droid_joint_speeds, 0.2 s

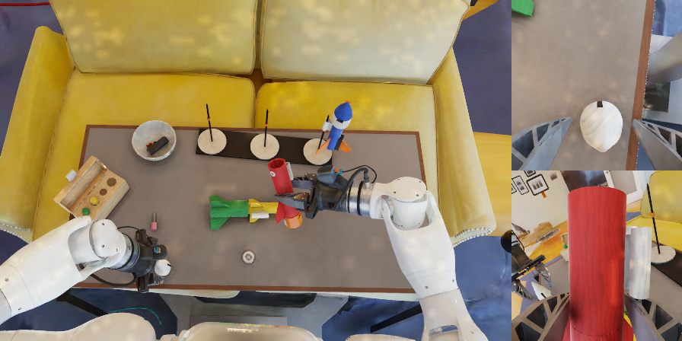R joints -81 -45 75 -98 40 34 59, 407 -60 400, 19 92 -34, 86 -32 -38, 42. L joints 46 3 -10 -125 -25 25 -39, 246 238 257, 7 -34 -94, -99 -17 -1, 56. Camera -14 3 1459, 41 0 -91, 5 -100 2

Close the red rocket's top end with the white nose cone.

[0.00, 0.00, 0.00, 0.00, 0.00, 0.00, 0.00, 1.00, 0.02, -0.01, 0.02, 0.00, -0.02, 0.01, 0.06, 0.80]
